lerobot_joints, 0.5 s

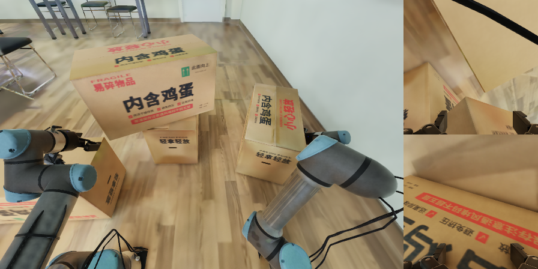R joints 40 -60 96 -131 -45 -127, 666 -634 138, 58 41 -71, -82 29 -50, 88. L joints 89 -120 117 -130 -90 27, 434 480 436, 68 -1 -73, 34 89 31, 87. Camera -46 -5 973, 68 -2 -73, -3 -100 0
{"right_j1.pos": 40.4, "right_j2.pos": -60.1, "right_j3.pos": 95.7, "right_j4.pos": -130.9, "right_j5.pos": -45.3, "right_j6.pos": -127.2, "right_grip.pos": 100, "left_j1.pos": 89.4, "left_j2.pos": -120.2, "left_j3.pos": 116.8, "left_j4.pos": -129.7, "left_j5.pos": -90.0, "left_j6.pos": 26.9, "left_grip.pos": 100}

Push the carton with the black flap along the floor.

{"right_j1.pos": 43.9, "right_j2.pos": -58.3, "right_j3.pos": 93.2, "right_j4.pos": -131.5, "right_j5.pos": -45.5, "right_j6.pos": -125.3, "right_grip.pos": 100, "left_j1.pos": 94.3, "left_j2.pos": -116.9, "left_j3.pos": 116.4, "left_j4.pos": -136.1, "left_j5.pos": -93.2, "left_j6.pos": 38.5, "left_grip.pos": 100}
